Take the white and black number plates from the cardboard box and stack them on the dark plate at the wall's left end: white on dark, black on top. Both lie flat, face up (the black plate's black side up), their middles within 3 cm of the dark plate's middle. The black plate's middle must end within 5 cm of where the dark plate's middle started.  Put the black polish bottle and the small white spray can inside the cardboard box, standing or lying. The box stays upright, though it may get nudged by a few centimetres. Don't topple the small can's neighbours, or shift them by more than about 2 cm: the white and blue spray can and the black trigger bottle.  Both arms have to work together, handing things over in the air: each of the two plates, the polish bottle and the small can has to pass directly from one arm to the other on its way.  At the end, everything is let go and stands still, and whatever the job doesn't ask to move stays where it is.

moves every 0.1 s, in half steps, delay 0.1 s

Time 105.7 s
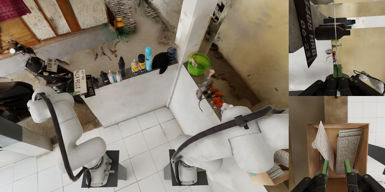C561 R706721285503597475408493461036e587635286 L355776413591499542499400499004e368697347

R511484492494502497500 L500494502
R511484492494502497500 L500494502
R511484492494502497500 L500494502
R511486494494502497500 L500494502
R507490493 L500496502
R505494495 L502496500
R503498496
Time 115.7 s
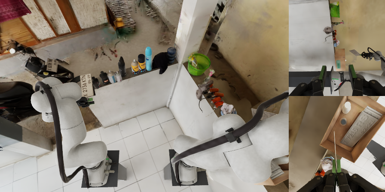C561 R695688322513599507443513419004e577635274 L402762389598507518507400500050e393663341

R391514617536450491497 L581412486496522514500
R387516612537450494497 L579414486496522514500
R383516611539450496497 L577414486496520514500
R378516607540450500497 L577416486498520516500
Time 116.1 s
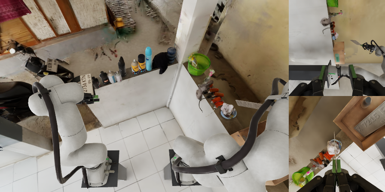C561 R679688340513595528466530411004e570638259 L416750388599511507511401499050e401651332

R375516604540450504497 L577416486498520516500
R370518597541450506497 L579414486498522516500
R368518593541450508497 L579414486498522516500
R367518589541450510497 L579416488500522516500
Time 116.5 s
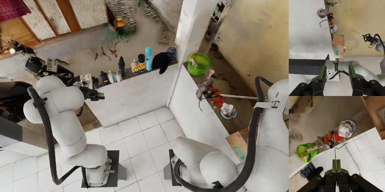C561 R660688356502588548490548413004e568644247 L429738386599515496515401498050e406643320

R365516586541450512497 L579418488500520516500
R365516584540450514497 L579420488500520516500
R365516584540450516497 L579420488501520516500
R364518582538450518497 L579420488501522516500
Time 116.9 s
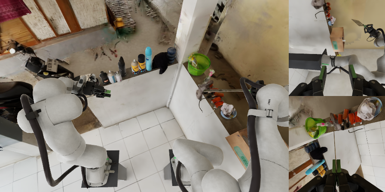C561 R639689369485577562509564424004e572650237 L443726383597519486519402496050e408637308

R364518580537450520497 L577422490501522516500
R365518574537450522497 L577422490501520516500
R364516568537450524497 L576424492503520517500
R363516562534450528497 L576424494503522519500
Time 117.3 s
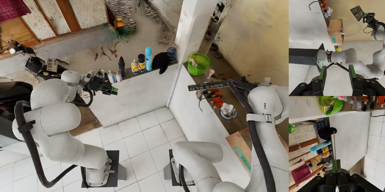C561 R615691381459560568523579444004e585658232 L459714379594523474522403493050e410635298

R364516556532450529497 L578424496505522519500
R363516547530450531497 L577424498505522519500
R364516544529450533497 L579424500505522519500
R365516538527450535497 L579424502505522519500
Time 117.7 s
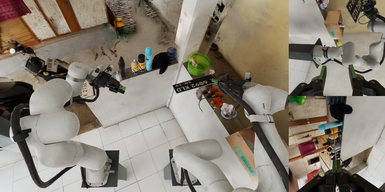C561 R596693387438546563525589461004e598663232 L471704375590527465525404489050e411634293

R365516534527450537497 L580424504505522519500
R366516532525450536497 L580424504505522517500
R366516532523450536497 L582424505505522517500
R367516532523450536497 L555444511506516515500
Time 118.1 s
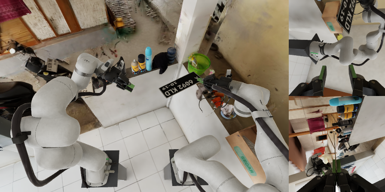C561 R575695390417527549520596481004e616670240 L484694372584533456528405484050e412634291

R367516534523450536497 L528464514504510511500
R369518534520450538497 L505482521503504509500
R371516537520448538497 L492492523501502508500
R416510533512464528497 L493494521499502508500
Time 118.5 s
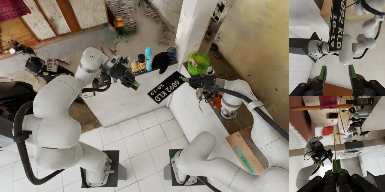C561 R553698392404508527508600498004e632677256 L489690372581535454529406481050e413634291

R459504530505480519497 L493494521499502508500
R496502524498492510497 L492492523501502506500
R517502519497500506497 L492492523501502506500
R520506515 L492492523501502506500
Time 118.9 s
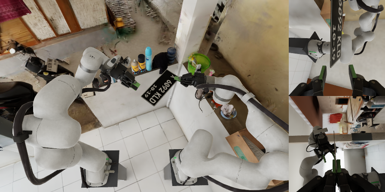C561 R546697395402500519501600503004e640682267 L489690372581535454530406482050e413634291

R514510512495500503497 L492492523501502506500
R512512512493498503497 L492492523501502506500
R510514512494498501497 L492492523501502506500
R510514512494498501497 L493494521501502506500
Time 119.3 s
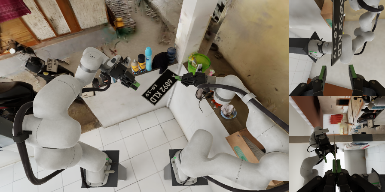C561 R546697395402500519500600503004e640682267 L488690373581536454531407481050e413634291

R510514512494498501497 L495496517
R510514512494498501497 L496498510
R508514511494498501497 L497498504
R507514509494498501497
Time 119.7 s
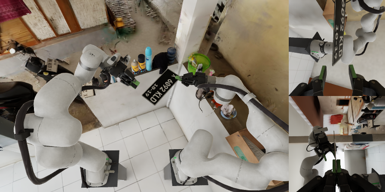C561 R547697395402500520500600502004e640682267 L488690374580538454532407481050e414634292

R503512507494496501497
R499508504496496499497 L498496502
R499508504496496499497
R497508504
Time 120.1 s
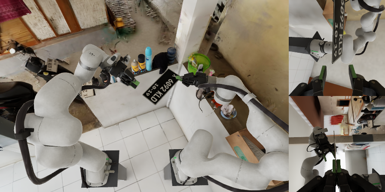C561 R548697396402499520500600502004e640683267 L488689374580538454532407481050e414634293

R497508504
R497508504
R497508504
R497508504
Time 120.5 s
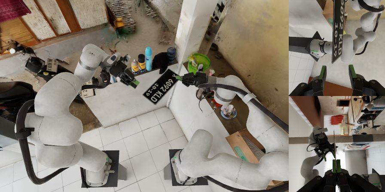C561 R548697395402499520499600502004e640682267 L488689375580537453532407481050e414634293

R499506506
R499506506
R499504504
hold
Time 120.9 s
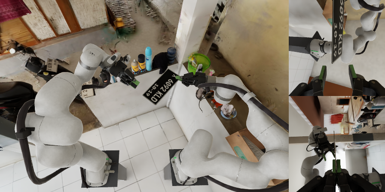C561 R547698396402499519500600501004e640682269 L488689375580538453532407481050e414634293

hold
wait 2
L507516493492500487500
L512530486486500474500
L519544481480498460500
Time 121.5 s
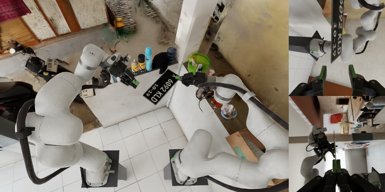C561 R547698396402500519500600501004e640681269 L488690374580535451530406483050e415634295

L522552477477498452500
L528548476481496454500
L530536476484494459500
L532524479489494466500
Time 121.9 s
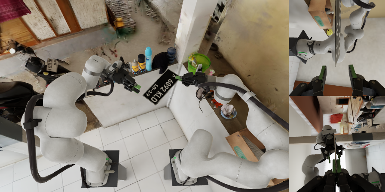C561 R547698396402500519500600500004e640681269 L492698370584513448512401495050e417635301

L523510483495494477500
L525502486499496484500
L525496486500496486500
L527496484502496488500
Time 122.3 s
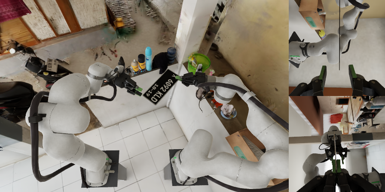C561 R547698396402500519500600500004e640681269 L494699368585505448505400499050e418636304

L527500484502494488500
L527502484502494490500
L525502486502494490500
L524502488502494490500
